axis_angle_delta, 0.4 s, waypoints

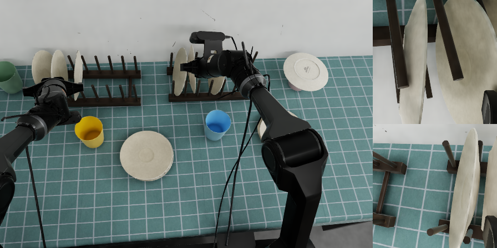R 524 -137 158, 51 28 -81, 15 -96 -23, 3. L 495 267 138, 71 30 -64, -21 96 21, 3. Camera -1 -6 910, 42 -11 -90, -7 -99 9

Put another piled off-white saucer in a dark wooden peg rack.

right position: 0.0 0.1 -0.3; rotation: -0.22 0.93 0.30 0.4; gripper: 0.0
left position: 0.2 -0.2 -0.2; rotation: -0.96 -0.29 0.01 1.6; gripper: 0.0
